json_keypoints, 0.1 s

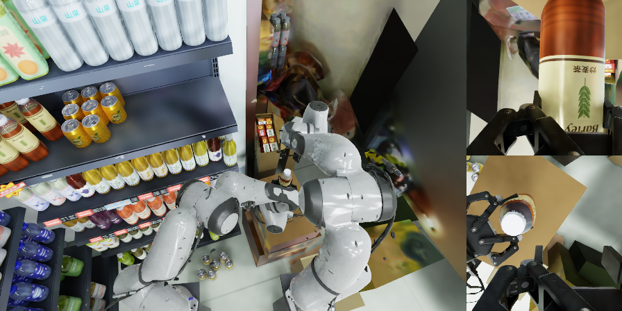R 566 -346 -312, 0 0 -100, 69 -72 0, 70. L 523 -281 -466, 86 -34 -38, 37 93 0, 62. Camera -86 8 740, 55 -2 -84, -8 -100 -3
{"right": {"points": [566.1, -345.8, -192.1, 534.5, -313.9, -312.2, 596.9, -378.6, -312.1]}, "left": {"points": [419.5, -239.5, -421.1, 537.8, -243.0, -466.5, 507.5, -318.8, -466.1]}}

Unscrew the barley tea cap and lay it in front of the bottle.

{"right": {"points": [564.8, -346.3, -199.7, 533.3, -314.3, -319.7, 596.0, -378.6, -319.7]}, "left": {"points": [447.8, -266.1, -443.9, 559.0, -294.7, -484.9, 540.8, -333.3, -485.0]}}
